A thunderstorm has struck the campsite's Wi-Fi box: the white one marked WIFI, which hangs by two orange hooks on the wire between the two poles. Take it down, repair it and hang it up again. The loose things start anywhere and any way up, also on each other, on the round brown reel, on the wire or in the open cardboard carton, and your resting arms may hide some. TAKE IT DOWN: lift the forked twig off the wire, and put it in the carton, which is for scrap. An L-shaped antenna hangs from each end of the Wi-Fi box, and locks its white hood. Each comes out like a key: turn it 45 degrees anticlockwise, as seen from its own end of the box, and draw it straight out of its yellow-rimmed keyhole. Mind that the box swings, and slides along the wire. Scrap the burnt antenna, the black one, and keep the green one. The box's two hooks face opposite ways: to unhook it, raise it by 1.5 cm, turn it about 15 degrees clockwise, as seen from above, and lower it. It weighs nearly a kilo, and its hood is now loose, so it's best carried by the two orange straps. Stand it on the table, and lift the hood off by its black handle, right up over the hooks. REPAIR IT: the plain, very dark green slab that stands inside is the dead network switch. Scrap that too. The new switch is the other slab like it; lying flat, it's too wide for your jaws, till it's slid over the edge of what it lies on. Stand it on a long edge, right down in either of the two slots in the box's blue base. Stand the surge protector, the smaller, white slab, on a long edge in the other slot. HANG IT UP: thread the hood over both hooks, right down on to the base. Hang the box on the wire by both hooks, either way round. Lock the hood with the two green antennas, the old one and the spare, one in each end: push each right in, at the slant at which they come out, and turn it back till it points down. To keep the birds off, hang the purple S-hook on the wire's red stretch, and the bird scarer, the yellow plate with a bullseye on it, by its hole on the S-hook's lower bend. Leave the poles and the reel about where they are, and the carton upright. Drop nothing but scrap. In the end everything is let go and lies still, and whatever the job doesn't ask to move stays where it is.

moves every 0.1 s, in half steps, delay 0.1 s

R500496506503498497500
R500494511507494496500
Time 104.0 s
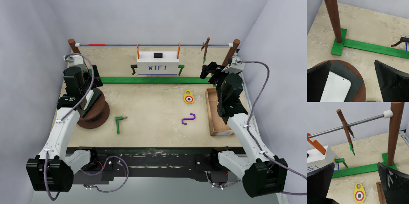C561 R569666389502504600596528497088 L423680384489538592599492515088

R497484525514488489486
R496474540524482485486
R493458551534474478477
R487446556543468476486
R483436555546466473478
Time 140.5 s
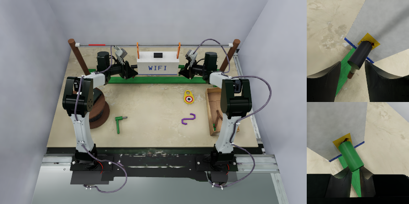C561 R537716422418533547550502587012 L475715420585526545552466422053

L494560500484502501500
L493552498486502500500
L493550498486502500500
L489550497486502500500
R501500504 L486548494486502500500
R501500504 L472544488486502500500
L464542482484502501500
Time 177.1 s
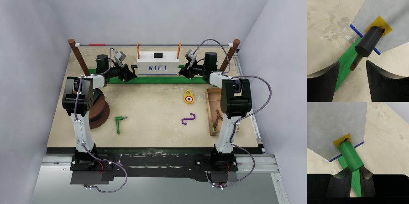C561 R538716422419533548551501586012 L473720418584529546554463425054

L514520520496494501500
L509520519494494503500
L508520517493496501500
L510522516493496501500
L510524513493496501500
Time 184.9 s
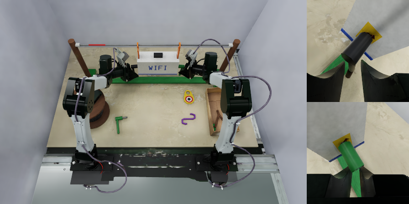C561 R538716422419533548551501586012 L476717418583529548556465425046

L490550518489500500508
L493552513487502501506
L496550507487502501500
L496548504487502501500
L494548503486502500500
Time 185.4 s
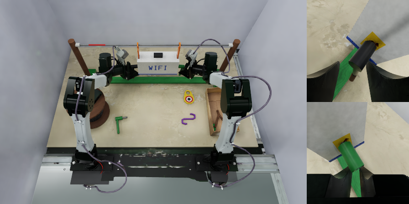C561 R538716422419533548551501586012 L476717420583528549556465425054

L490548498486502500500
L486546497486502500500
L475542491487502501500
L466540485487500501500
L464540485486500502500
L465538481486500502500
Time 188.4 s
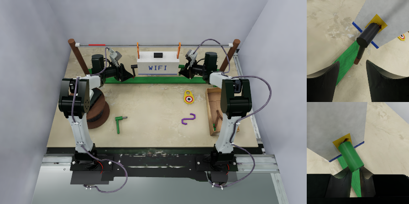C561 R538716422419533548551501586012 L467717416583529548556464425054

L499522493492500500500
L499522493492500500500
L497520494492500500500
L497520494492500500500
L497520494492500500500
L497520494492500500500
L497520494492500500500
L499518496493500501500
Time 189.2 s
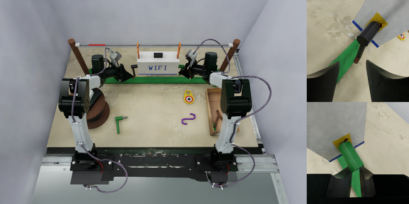C561 R538716422419533548551501586012 L467718416583529547555463426054

L497518497494500500500
L499516499
L500512500
L500514500
L500514500
L501510499499502499500
L504508499501506499500
L506502497506516494494
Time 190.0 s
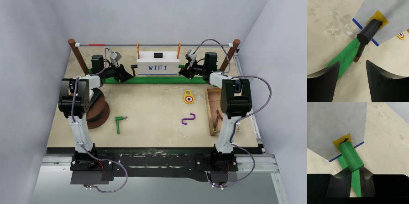C561 R538716422419533548551501586012 L467718415583530546555462426054

L509496497512524492494
L514492500516528490491
L518490505519532488495
L525492509519528491495
L528494512517522492500
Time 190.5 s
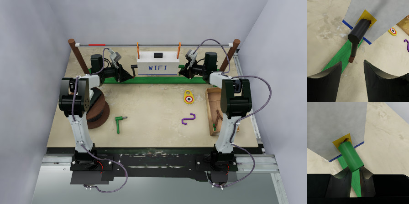C561 R538716422419533548551501586012 L469716414591522536542464417043

L522498512511516495500
L524502513510510496500
L525506515507506499500
L526510516506504500500
L526512516
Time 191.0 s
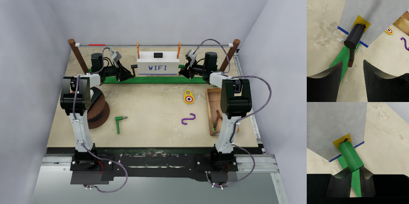C561 R538716422419533548551501586012 L470715414593519532537467413042

L526512516
L524512516
L518510516
L515510516
L514510517
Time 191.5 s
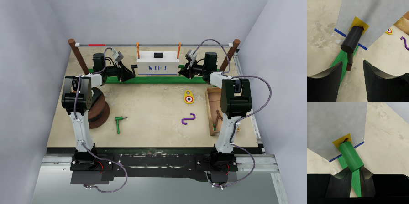C561 R538716422419533548551501586012 L472715415593518531535468412042

L514510517
L512510516
L514510514
L514510514
L514510514
L514510514
L514510514
L512510513
L507508510
L500502508
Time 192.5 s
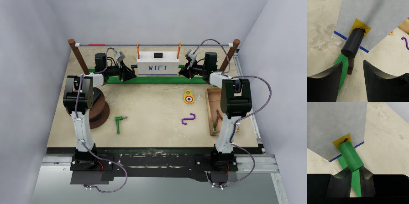C561 R538716422419533548551501586012 L474717416594518530534468412042

L496498507
L496498507
L497500506
L496500507
L497500506
L497500506
L497500506
L497500506
L497500506
L496500504
L496500504
hold
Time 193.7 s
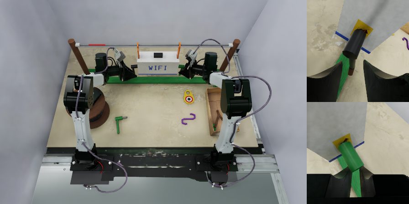C561 R538716422419533548551501586012 L474717416593518531535468412042

hold
L499502501
L500502503
L501502501
L503502503
L501502501499500499460
L503502500499500499460
L503500500500500500472
L501500499500500500489
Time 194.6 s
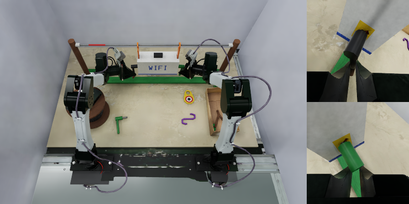C561 R538716422419533548551501586012 L474717417593518531536468412012

L501500499500500500489
L501500499500500500489
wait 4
R501500501506500500490 L500500497494500500490
R500498503508500500490 L499500496490502501490
R500496508521500499490 L499496490479502504490
R501496513531500498490 L496494484466504508490
R502492517544500497490 L495492480456506509490
R502490520550500494490 L491490476450506512490
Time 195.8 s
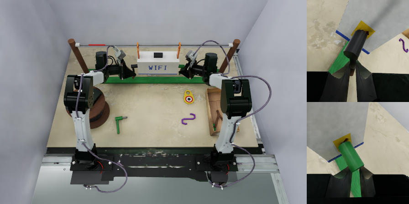C561 R538716424419528551551492585012 L474716416593524527535457417012

R502490520555498494490 L491488476450508512490
R501488518555498494490 L489488474452508510490
R501488518558498494490 L491490476460506508490
R500488517558498494490 L491492476470506506490
R500486514558500494490 L492496480482504504490
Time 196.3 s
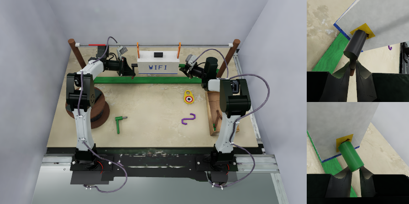C561 R539714427420514558551465579012 L474714413592534516535438430012

R501484516558502494490 L495498486490504501490
R501482513555502494490 L496500487
R503482511554504496490 L497500491
R503484509544504497490 L496498493
R504486504534504498490 L496500493
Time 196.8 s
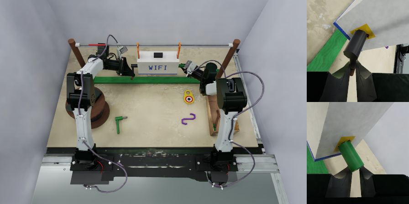C561 R538711430420499560549442565012 L473714412592536514536435433012

R503490503523504498490 L497500494
R503494500516504499490 L497500494
R504496499510504499490 L496498496
R504498499507504502490 L494500494
R510498499 L490500496503502500490
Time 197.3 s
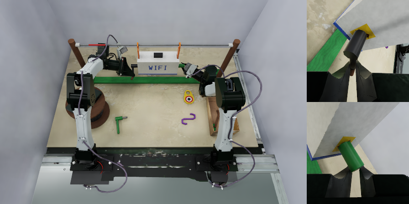C561 R539711430420496560548437560012 L473714412592536514536435433012

R516498499503504500490 L485500495
R521500499 L480500497504504499490
R527500499 L476500495
R528500501500504500490 L476500495
R531500501 L473500498503502497490
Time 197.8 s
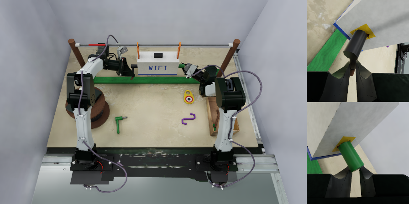C561 R538710430419496559548437561012 L473714412592537513535437431012

R531500501 L473500498
R530500502499506501490 L476500498
R530500502499506501490 L477500499
R528500504499508501490 L480498500
R528500504499508501490 L480498500
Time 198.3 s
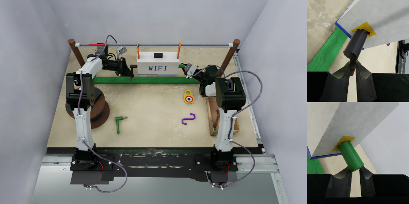C561 R538711430418496558547436562012 L472714411592537513535438430012

R530500505499508501490 L482500501
R530500505499508501490 L482498501
R528500504499508501490 L482498501
R528500504499508501490 L482498501
R528500504499508501490 L482498501
R528500504499508501490 L482498501
R528500504499508501490 L482498501
R525500503499508501490 L482498501
R520500503499506501490 L482498501
R510500502 L484498498
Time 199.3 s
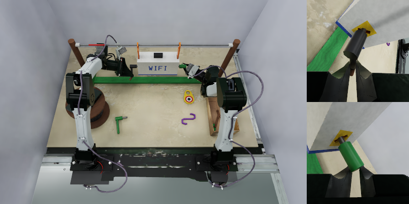C561 R541711430419495559548436560012 L471714412592537514535438430012

R504500502 L490500498
L496498498
hold
hold
hold
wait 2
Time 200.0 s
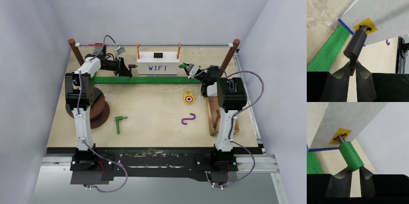C561 R542711430420495559548437560012 L469714412592536514535438430012

R503500503
R503498503
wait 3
R506500503 L499500499500498500490
R510500504 L496500498
R520500503501502501490 L486502497499496501490
R527502505 L479504498
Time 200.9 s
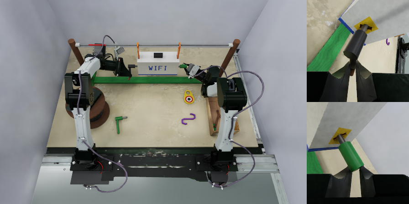C561 R543711430420495560549437560012 L468714412592536514535437430012

R525502503 L480504497497496503490
R521500502 L482504492
R516500502 L488504490
R516500502 L488502490
R516500502 L487502493
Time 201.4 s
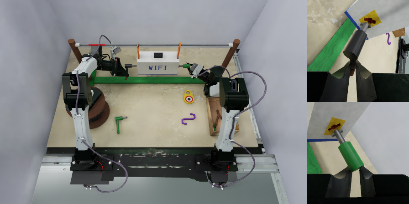C561 R547711430421495561550438560012 L464714412592536516537437432012

R516500502 L487500493
R514500503 L487502493
R507500502 L495502491
R504500502 L500500492
R500502503 L506500492
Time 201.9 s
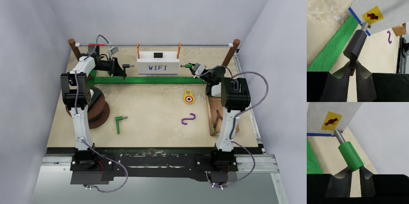C561 R550711430421495561550438560012 L461715412591537516538437432012

L507500493
L507500493
R500502503 L507498493
R500502503 L507498493
R501502504 L507498493
R501504504 L507500493
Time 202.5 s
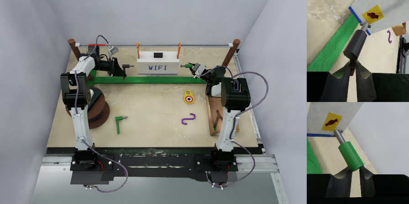C561 R550710430421495561550437560012 L461715412591537516538437432012

R501504504 L507500493
R501504504 L506498494
R501504504 L506498494
R501504504 L506498494
R501504504 L507498496
R501506504 L507498496
R501506504 L506498497
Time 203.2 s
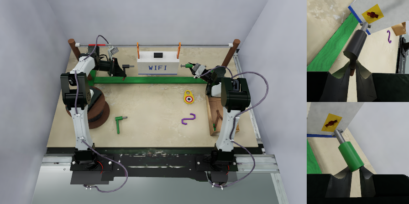C561 R550710430420494560550437559012 L461715412591537516538437432012

R501508504 L506498497
R501508504 L506498497
R500508503 L506498497
R498506504 L507500496
R498506504 L506500497
R498506504 L506500497
R498508504 L504500496
R498506504 L506500497
R500506503 L504500496
R500504503 L506500497
R500502503 L504500496
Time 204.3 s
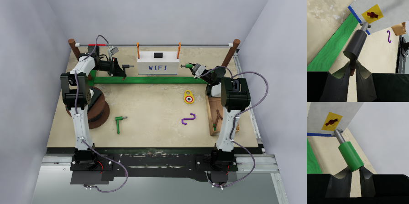C561 R550710430420494560550437559012 L461715412591537516537437432012

R500496503 L505500485497502500490
R500490503 L506500472496500501490
R510478499496502496490 L510500444491500503490
R520466495493502493490 L513498415489498505490
R520462495493502493490 L510480427494496506490
R529454478493500484490 L526458437501490510490
R531462463489496477490 L540452443505484511490
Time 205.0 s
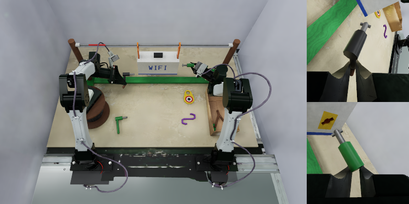C561 R553707430421498562549438561012 L462717400591539513538431438012

R524480461488496478490 L538466453503484511490
R504502441491492473490 L552462470504478513490
R481528422492488469490 L560458493507468513490
R472546419489486469490 L557466493504466513490
R461540416495484469490 L560458496505464511490
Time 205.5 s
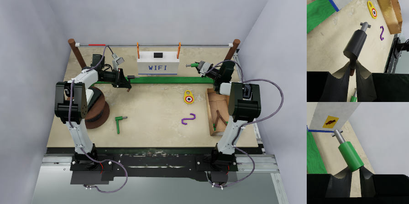C561 R556705421421512560539434564012 L473712389587545519548433443012

R450530415502482468490 L558452508510460510490
R441536407504482466490 L555456508507456510490
R443536405507482463490 L552456505505454511490
R448534408508484462490 L548454507504454510490
R453536410508484462490 L538454508504452510490
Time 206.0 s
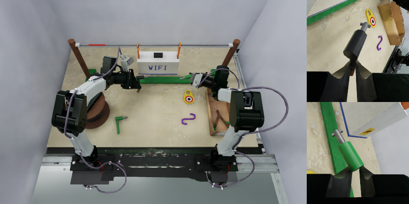C561 R547709407419525552520427565012 L485706387580551533560438450012

R453538410508484462490 L530458508504452510490
R453540410508484462490 L521460508503454509490
R455542410507486463490 L518462508503456509490
R457542408507486463490 L508466509503460506490
R458542410507486463490 L503466511504466504490
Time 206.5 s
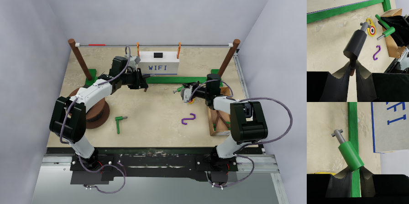C561 R537714391420538546498422562012 L493702385569557544572442463012

R460540411508486462490 L500460514506470503490
R462546414507486463490 L497460517508476500490
R468550420507488463490 L498456516510480499490
R478550433505492468490 L498456516513484496490
R488554450503494475490 L498456516513486496490
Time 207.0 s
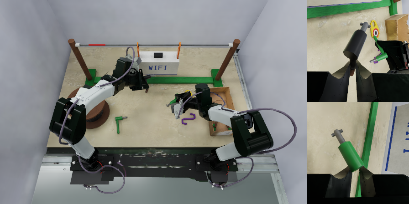C561 R527720376424551540478421557012 L493703385563562548577444471012

R497552465503498480490 L498454516516488496490
R502548476503498486490 L500454514516490496490
R499544484504498490490 L500454514514490495490
R499540490504496493490 L501454513514490495490
R499534493504496496490 L501456513514490495490
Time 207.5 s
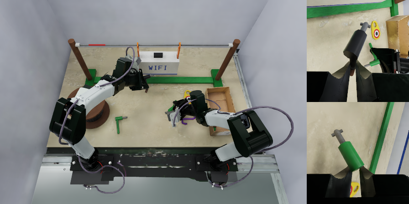C561 R527728372428556540472423558012 L492703385562562548578444471012

R496524493504496496490 L501456513514490495490
R496520493504496496490 L501456513514490495490
R496522493504496496490 L500456514514490495490
R496524490503496497490 L501456513514490495490
R497524489502496496490 L501458513514492495490
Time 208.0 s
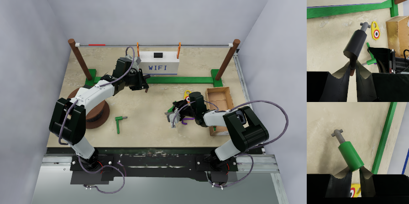C561 R527731373428556541472423557012 L492702385562561549578444472012

R496518487503496497490 L501466513513494496490
R497512489503494497490 L502472514510494496490
R496512487502494496490 L502472514510494496490
R498512486500494497490 L502472514510494496490
R498512486500496497490 L501472513510494496490
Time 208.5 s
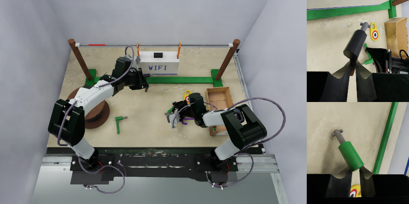C561 R527732373428556542472422556012 L492701385562560550578444472012

R498512486500496497490 L501474513510494496490
R498514486500496497490 L503474511510494496490
R498514486499496496490 L503474511510496496490
R498514486499496496490 L503474511510496496490
R499514484499494496490 L503474511510496496490
R498514486499494496490 L503474511510496496490
R498514486499496496490 L503474511510496496490
R498514486499496496490 L503474511510496496490
R498514486499496496490 L503474511510496496490
R499514484499496496490 L504476510510496496490
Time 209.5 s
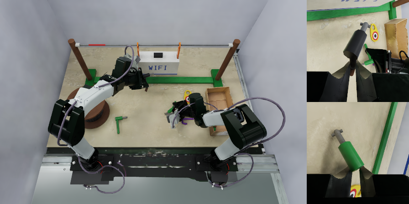C561 R527732373428555542472422556012 L492700386561560552578444472012

R498514486499496496490 L503482509509498497490
R499514484499496496490 L501492504
R498514486499496496490
R499514484499496496490
R498514486499496496490
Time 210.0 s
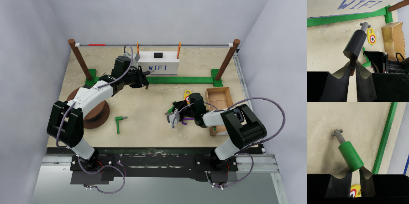C561 R527732373428555542472422556012 L493697387562556555577444470012

R499514484499496496490 L500504500
R498514486499496496490 L500504500
R499514484499496496490 L500504500
R498514486499496496490 L500504500
R498514486499496496490 L500504500
R499514484499496496490 L499504499
R498514486499496496490 L499504499
R499514484499494496490 L499504499
R499508490500496497522 L500504500
R499504496500498500522 L500504500
R499504496499498499520 L500504500
R499504496 L499504499
R500500492 L499504499
R506496489 L499504499
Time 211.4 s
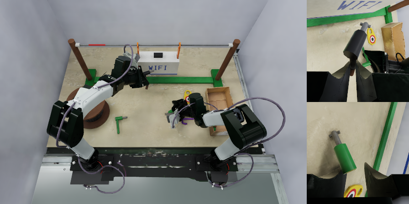C561 R527732373428555542472421555032 L493697387562556555577444470012

R516486482 L500504500
R525472477 L499504499
R533458474500498500507
R535456467497498503507
R530452471493504507506 L500504500
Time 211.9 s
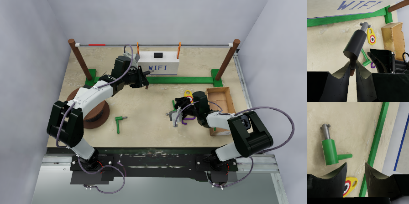C561 R532722374429552547476418553039 L493697387562556555577444470012

R526450475488510511500 L500504500
R515468478484510510500 L500504500
R512458489484514515500
R510444502484520518500
R511436512488522520500
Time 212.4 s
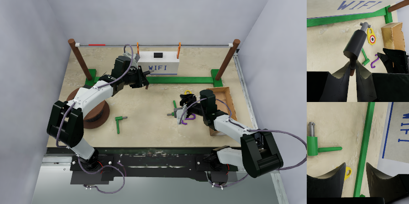C561 R536713373429548552487419556040 L493697387562556555577444470012

R512420519491526522500
R516420520491530522500 L499504499
R519432517488530520500
R521426519490532521500
R522424520490534521500
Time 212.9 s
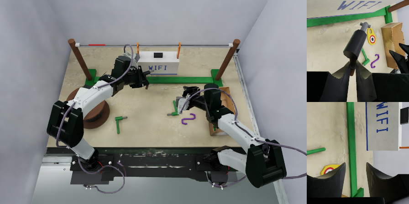C561 R537697377431538562507418557040 L493697387562556555577444470012

R521430519491530520500
R519424520492532521500
R519422520491532522500
R518428519492530521500 L499504499
R518420519494532522500
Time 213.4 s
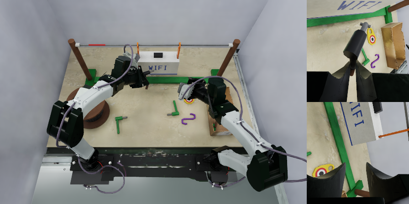C561 R541682382439531573528422556040 L493697387562556555577444470012

R519420517494532522500
R517426515494530520500
R517420517494532522500 L509504495
R518424519492532521500 L519504491
R515434519491530520500 L524506488500500503490
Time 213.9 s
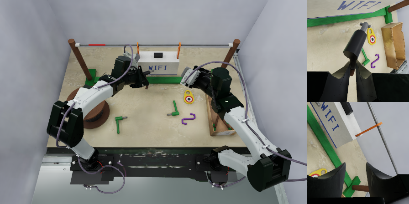C561 R543665386449523583548428550040 L493697387562557555578444470012

R518434522491532520500 L546508478501502504490
R519434520490534521500 L562510472503502506490
R518440519491532520500 L564510475503502506490
R519438517491530520500 L570512475503500506490
R519442517491530520500 L570514480504498507490
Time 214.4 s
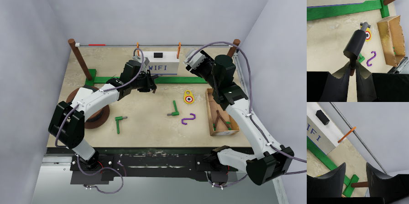C561 R546650391461518590565436541040 L505697379563557553577447464012

R519438517491530520500 L577514482505496509490
R514458512493524515500 L561506492504496507490
R514464509493522513500 L562498496507496504490
R514466509493524513500 L564498497507494504490
R512454513493524515500 L577502491506494506490
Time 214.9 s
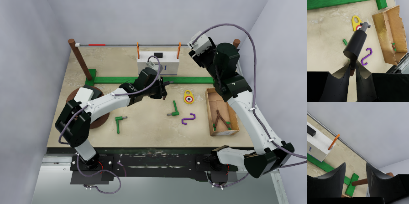C561 R549640394472516595576444532040 L517700373561558553579452462012

R510462510494520511500 L564504492504496504490
R510476504494516508500 L565506487504498504490
R508488500494514506500 L561506489504496507490
R506490500494512503500 L577504488507494507490
R503490500496510501500 L561508489504496507490
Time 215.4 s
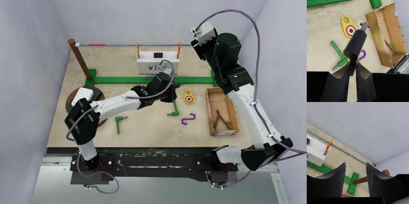C561 R550633396479516597583450526040 L531700369561557554579455458012

R501492499497506500500 L558514480503498509490
R502498496 L556518483503496511490
L568516485504494513490
L555514489503494511490
L557518479503498511490
